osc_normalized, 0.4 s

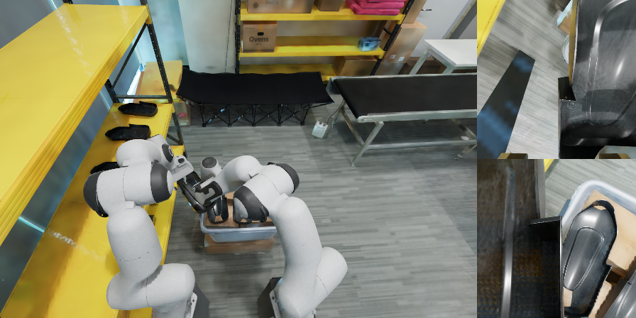R 515 123 101, 11 8 -99, 55 -83 0, 2. L 485 270 187, -43 -33 -84, 61 -79 0, 42. Camera -124 2 1157, 63 -3 -78, -3 -100 2

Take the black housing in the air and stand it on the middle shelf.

[0.000, 0.000, 0.000, 0.000, 0.000, 0.000, 1.00, -0.074, -0.059, -0.275, 0.000, 0.000, 0.000, -0.07]
